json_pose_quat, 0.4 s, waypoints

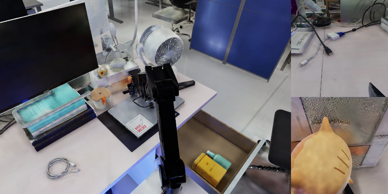R 509 -552 256, 87 -22 -44, -25 -97 0, 24. L 241 283 339, 98 -9 -19, -9 -100 -1, 87. Camera -155 -34 921, 55 -51 -67, -68 -73 0
{"right": {"position": [0.509, -0.552, 0.256], "rotation": [0.064, 0.841, -0.106, 0.526], "gripper": 0.024}, "left": {"position": [0.241, 0.283, 0.339], "rotation": [0.025, 0.770, -0.038, 0.636], "gripper": 0.087}}

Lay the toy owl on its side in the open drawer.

{"right": {"position": [0.486, -0.551, 0.327], "rotation": [0.057, 0.844, -0.100, 0.525], "gripper": 0.000}}
